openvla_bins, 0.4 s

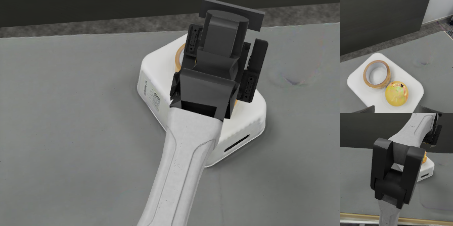R 89 -62 834, 23 -33 92, 95 27 -14, 74. Camera 968, 0 -46 -89

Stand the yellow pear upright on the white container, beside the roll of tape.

done
